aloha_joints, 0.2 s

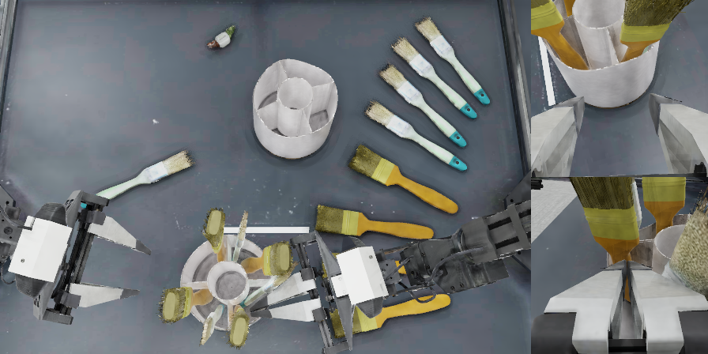R joints 13 23 47 0 -64 -1, -119 2 112, -26 96 -13, 97 26 0, 0. L joints -15 -26 68 -15 -8 18, -68 165 139, -17 -81 -56, -97 24 -6, 46. Camera -148 -4 822, 28 0 -96, -1 -100 0
[-0.264, -0.457, 1.191, -0.267, -0.144, 0.319, 0.74, 0.220, 0.401, 0.823, -0.004, -1.115, -0.012, 0.00]

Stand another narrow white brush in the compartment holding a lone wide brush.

[-0.149, -0.458, 1.103, -0.226, 0.113, 0.265, 0.75, 0.218, 0.430, 0.850, -0.005, -1.090, -0.009, 0.00]
